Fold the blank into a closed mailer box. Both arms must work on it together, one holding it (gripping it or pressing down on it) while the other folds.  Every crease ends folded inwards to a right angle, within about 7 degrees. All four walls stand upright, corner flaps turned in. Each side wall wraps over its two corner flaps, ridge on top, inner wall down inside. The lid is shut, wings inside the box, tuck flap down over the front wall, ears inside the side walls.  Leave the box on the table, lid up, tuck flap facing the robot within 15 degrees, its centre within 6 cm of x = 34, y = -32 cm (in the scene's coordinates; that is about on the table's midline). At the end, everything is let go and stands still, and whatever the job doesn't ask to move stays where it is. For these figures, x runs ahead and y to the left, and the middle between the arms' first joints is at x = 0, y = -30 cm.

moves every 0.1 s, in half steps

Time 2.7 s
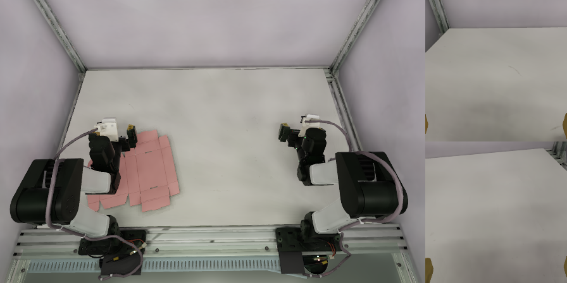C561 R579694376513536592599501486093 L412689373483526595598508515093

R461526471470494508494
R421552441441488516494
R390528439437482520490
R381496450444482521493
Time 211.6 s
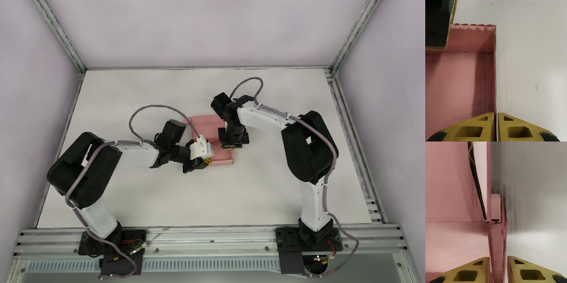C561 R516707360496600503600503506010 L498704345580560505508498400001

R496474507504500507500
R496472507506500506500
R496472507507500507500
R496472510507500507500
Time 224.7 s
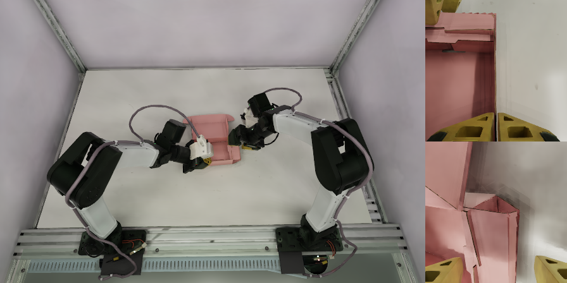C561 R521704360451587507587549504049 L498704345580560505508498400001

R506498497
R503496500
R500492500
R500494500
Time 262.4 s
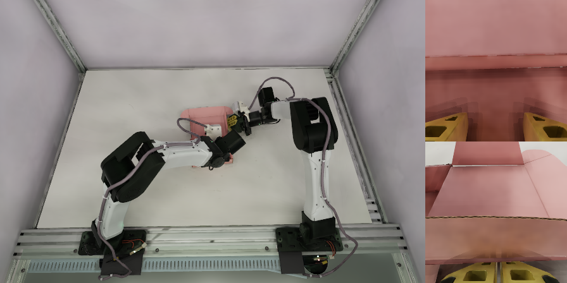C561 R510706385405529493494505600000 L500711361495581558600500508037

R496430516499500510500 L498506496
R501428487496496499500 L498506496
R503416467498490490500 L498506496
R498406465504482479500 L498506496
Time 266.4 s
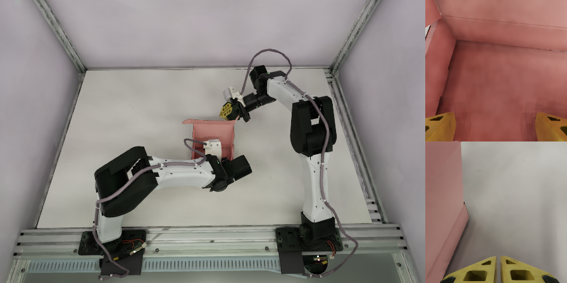C561 R506687382412544482480501598000 L497705344485571569599509513056

L531420450580492483510
L529436467582494481507
L527464487582496484509
L534488494577498485506
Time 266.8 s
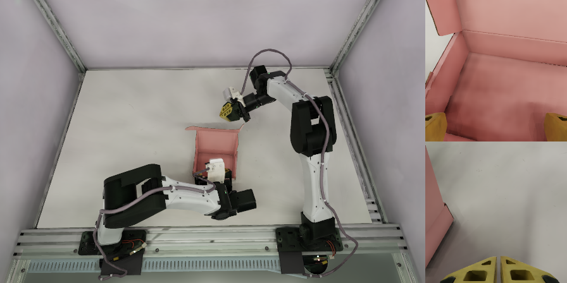C561 R506687382412544482480501598000 L498702336485545588599505515068

L534506508553502487500
L530524518528506491500
L516538524506506494500
L508548527493504502500
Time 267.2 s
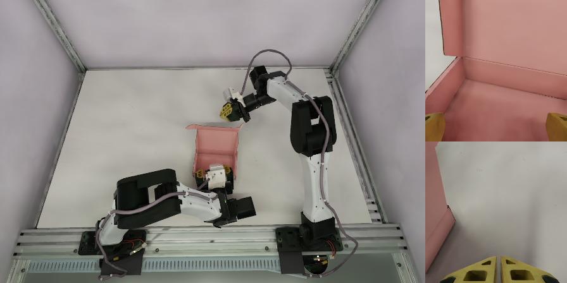C561 R506688382412544481480501598000 L499700339485524596599497516069

L506548517487506505500
L506548508483506506500
L504548504482506507500
L504550504480504506500
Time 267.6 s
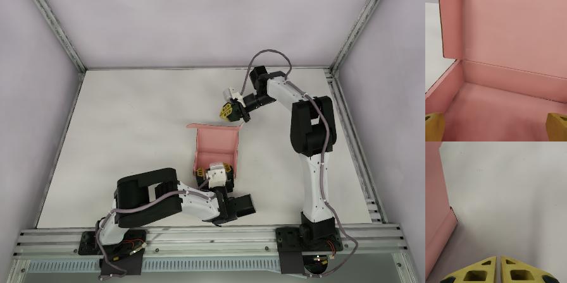C561 R506688382412544481480502598000 L500700340486522597599496516069

L503550503480504506500
L503548503480504506500
L503548503480504506500
L503548503480504506500
L500534503486502506500
L499520501493500504500
L497510500496500504500
L496500499499500504500
L496486499
L496474499
L499470499497500503500
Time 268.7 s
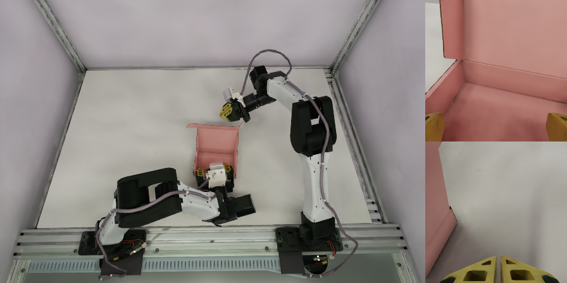C561 R506688382412544482480501598000 L500700340485522597599496516069

L500466500497500500500
L503466500
L504466501
L507468501
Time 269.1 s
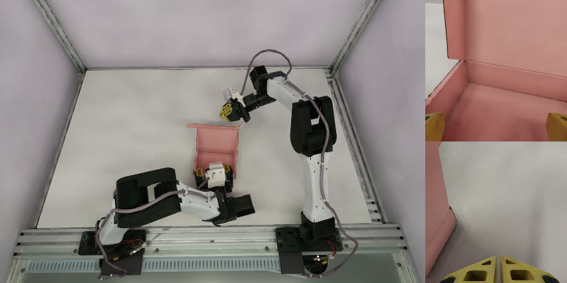C561 R506688382412544482480501598000 L499700340485522596599498516070

L507468501
L507466501
L507466501
L509468503
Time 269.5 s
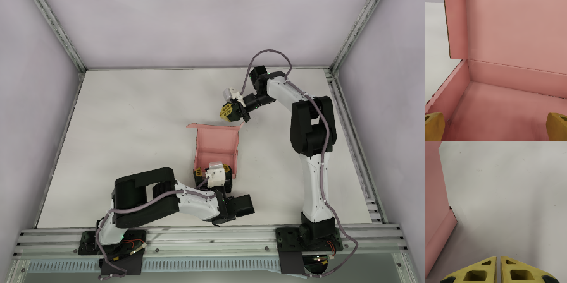C561 R506688382412544482480501598000 L498700339485525596599501515070

L510470504504500493500
L514470505507500490500
L514472505507500490500
L513478504507500490500
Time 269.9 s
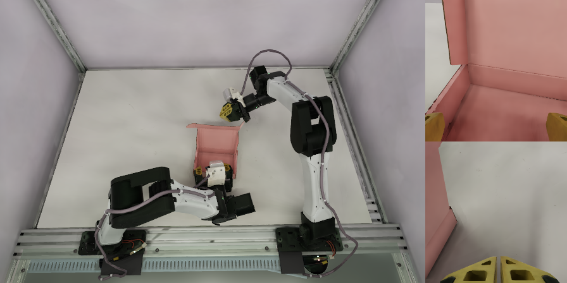C561 R506688382412544482480501598000 L499698340485526596599501515070

L510486504507498490500
L506492503507498493500
L506494503506498494500
L501496501506498497500
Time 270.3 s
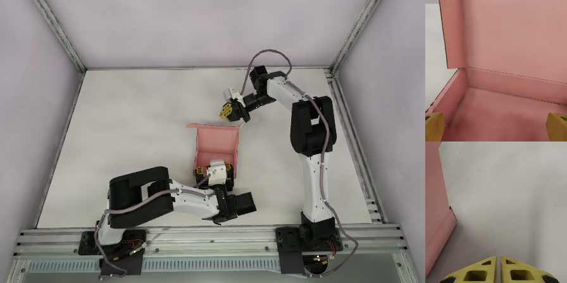C561 R506688382412544482480501598000 L500697340486525596599500515070

L501496501506498497500
hold
hold
hold
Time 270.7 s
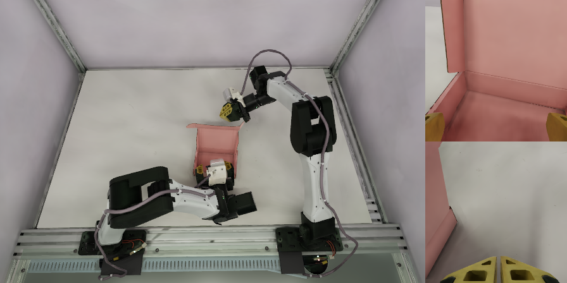C561 R506688382412544482480501598000 L500696340485523596599498515070

L499506499
L499506499
L499506499
L499506499
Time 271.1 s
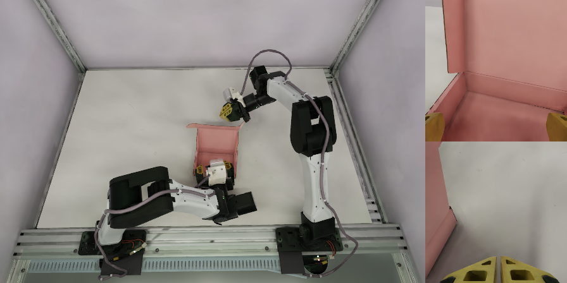C561 R506688382412544482480501598000 L500695340485523596599497516070

L499506499
L499506499
R514504505 L504512479487512505500
R528510508499498499500 L509518459475524506500
R536512515 L507520443468530508500
R539506523500500500500 L510510432463536507500
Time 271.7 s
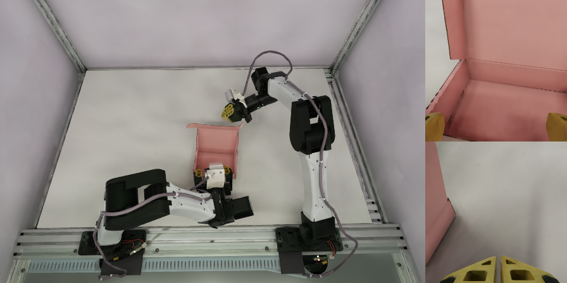C561 R509691384413545481480502598000 L499698336491529595600501509070

R529496516 L513500432468536502500
R514488508 L508500433468534502500
R504486501 L507502455476524502500
R503486500 L509500473484516499500
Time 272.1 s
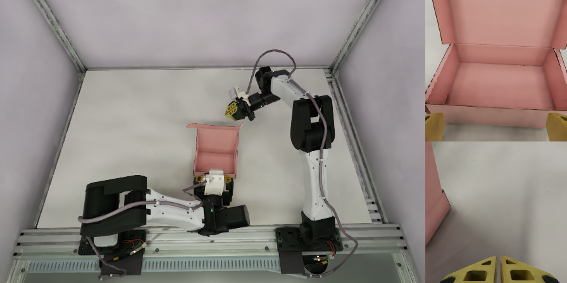C561 R511691386412545482481501598000 L501696329503538592600500497070

R503488497 L508514486490510499500
R503488497 L510526490491510497500
R503488497 L510540493491508497500
R501488499 L506552494492508500500
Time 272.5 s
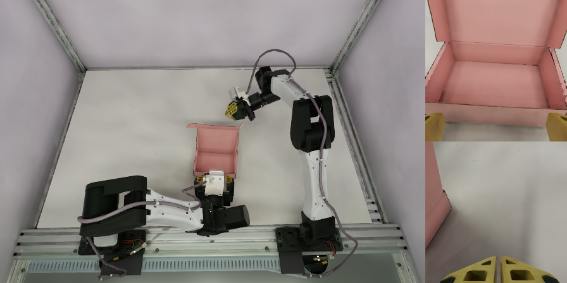C561 R511691386412545482480501598000 L502697329505538592600497496070

R501490499 L506558494492508503500
R501494499 L501554493490508504500
L500546494492508506500
L497542494490508507500
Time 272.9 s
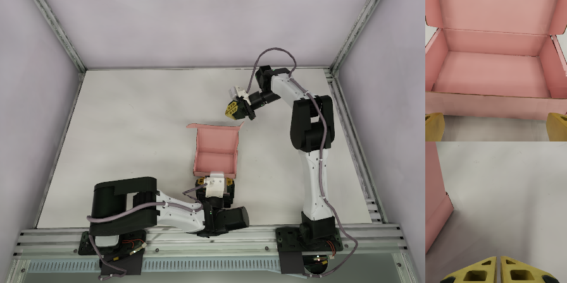C561 R511690385413545481479501598000 L502702329506538592600496495070

L494542494490508510500
L491544495490506510500
L489544495490506510500
L487544496489506512500
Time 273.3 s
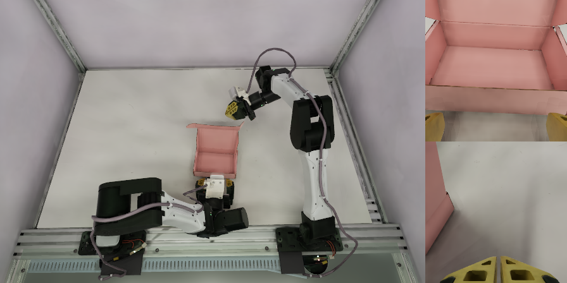C561 R511690385413545481479502598000 L502704329506538592600497495070

L487538496490506510500
L491532497490506510500
L493528496492504509500
L493528496492504509500
